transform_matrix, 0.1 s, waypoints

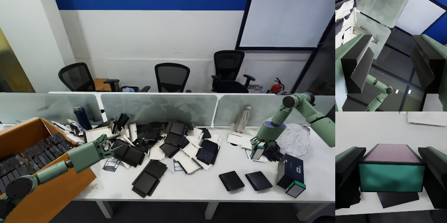R 658 -522 172, 9 -1 -100, -9 -100 0, 46. L 584 241 305, 69 -72 -8, 38 27 89, 35. Base. Camera 99 -1 821, 82 0 -58, 1 -100 0
right matrix: 0.992 -0.086 0.089 0.658 -0.086 -0.996 -0.006 -0.522 0.089 -0.002 -0.996 0.172; gripper: 0.046
left matrix: 0.613 0.377 0.694 0.584 0.644 0.271 -0.716 0.241 -0.458 0.886 -0.076 0.305; gripper: 0.035
base: 0.000 0.000 0.000

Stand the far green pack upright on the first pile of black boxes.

right matrix: 0.987 0.134 0.085 0.614 0.133 -0.991 0.013 -0.449 0.086 -0.001 -0.996 0.166; gripper: 0.043
left matrix: 0.613 0.374 0.696 0.585 0.645 0.272 -0.714 0.242 -0.456 0.887 -0.075 0.306; gripper: 0.036
